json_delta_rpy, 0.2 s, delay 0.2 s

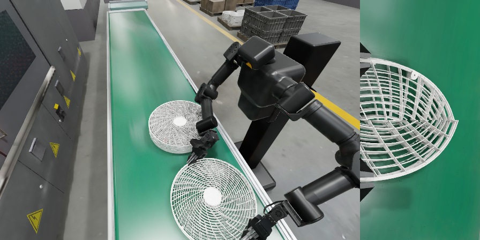R 446 140 59, 67 17 -72, 23 -97 -1, 7. L 335 582 56, 67 16 -72, 24 -97 1, 7. Camera 655 615 973, -20 -66 -72, -95 30 0

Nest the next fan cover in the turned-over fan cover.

{"right": {"position": {"x": 0.1, "y": -0.3, "z": -2.9}, "grip": 0.00}, "left": {"position": {"x": 0.3, "y": 0.3, "z": -3.4}, "grip": 0.00}}
